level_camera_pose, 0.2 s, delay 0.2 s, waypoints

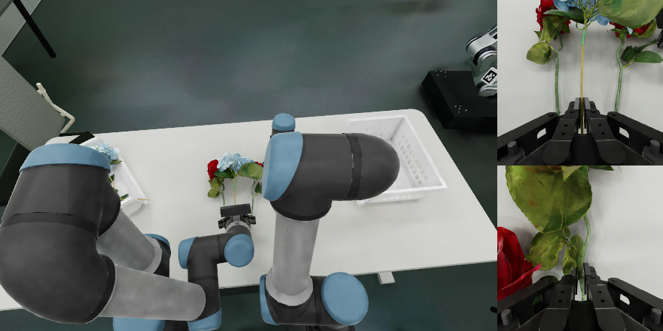R 99 952 596, -1 99 -11, 99 0 -14, 7. L -61 909 410, -9 73 67, 99 0 13, 4. Camera 976, -2 82 57, 100 2 0
R525738399499599489599500486007 L485727352491573567599500513004

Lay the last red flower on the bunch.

R524733399498599489599500486000 L485727352491573567599500513000
